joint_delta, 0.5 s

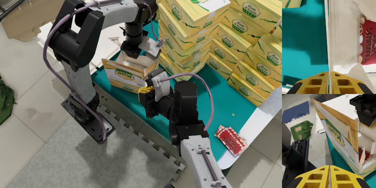R joints 50 78 36 10 -36 -3, 160 113 167, -1 91 -41, 96 -11 -26, 0. L joints 9 98 64 -58 3 77, 282 270 66, -3 -5 -100, -92 -38 4, 1. Camera -65 -103 879, 28 28 -92, 70 -71 0

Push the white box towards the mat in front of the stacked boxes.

R517625616536546525500 L505510494498473498499
